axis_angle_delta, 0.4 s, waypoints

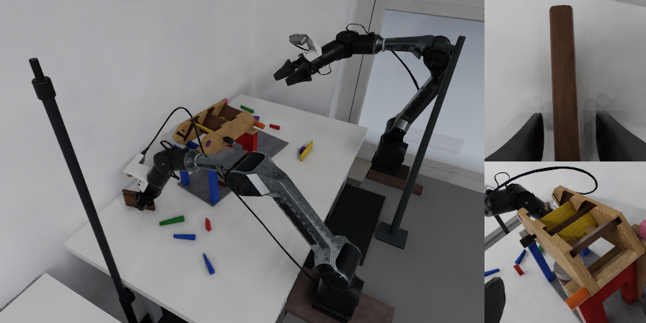R 338 -116 318, 58 74 -34, 69 -67 -28, 88. L 593 297 21, 48 13 -87, 26 -97 0, 32. Camera -27 787 775, 38 -68 -63, -87 -49 0

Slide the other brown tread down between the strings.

right position: 0.0 0.0 0.0; rotation: -0.87 -0.46 -0.20 0.4; gripper: 8.8
left position: 0.0 0.0 0.3; rotation: -0.12 0.39 0.91 0.3; gripper: 0.0
